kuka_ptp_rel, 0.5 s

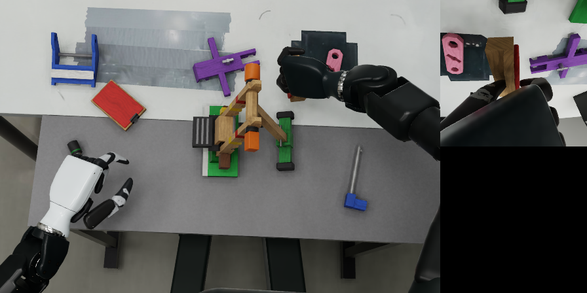R joints -85 -37 105 29 -68 -9 -29, 574 -105 98, 50 17 -85, -13 98 12, 15, tips -12 77 195, -5 112 194, -15 81 136, -37 91 130, -58 103 126. L joints 1 54 -23 -29 15 12 13, 355 207 119, 33 -89 -33, 89 17 43, 26, tips 18 59 193, 27 138 187, 33 95 136, 54 101 128, 77 112 122. Camera 129 26 1140, 26 1 -96, 3 -100 0

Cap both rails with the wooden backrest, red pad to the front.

R: PTP_REL {A1 -12.82, A2 -10.88, A3 -5.55, A4 -24.52, A5 18.80, A6 -0.69, A7 19.72}
R: GRIP(0.0)
L: GRIP(32.8)
